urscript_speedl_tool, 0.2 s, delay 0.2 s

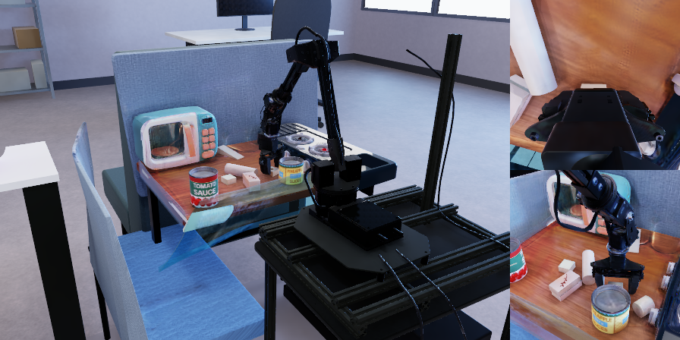R 46 484 1173, 0 100 1, 60 -1 80, 49. Camera 503, 0 39 92, 100 0 0

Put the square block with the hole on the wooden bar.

speedl(in_tool([-0.001, 0.004, -0.004, -0.03, -0.04, -0.01]), a=5)
rq_move(22)
